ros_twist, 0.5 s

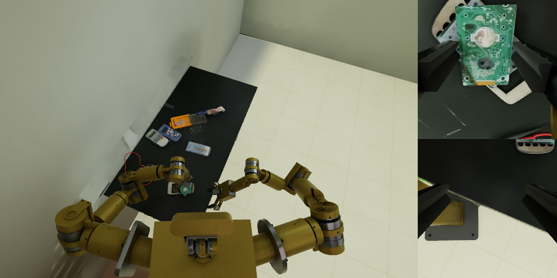R 245 -31 55, 1 50 -86, 100 -2 0, 81. L 330 116 19, 1 1 -100, -68 73 0, 61. Camera -113 -6 1324, 51 -2 -86, -3 -100 1

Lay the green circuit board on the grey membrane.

right_twist: {linear: {x: 0.000, y: 0.000, z: 0.000}, angular: {x: 0.00, y: 0.00, z: 0.00}}
right_gripper: {position: 0.082}
left_twist: {linear: {x: 0.001, y: 0.001, z: -0.004}, angular: {x: 0.00, y: 0.00, z: 0.01}}
left_gripper: {position: 0.073}
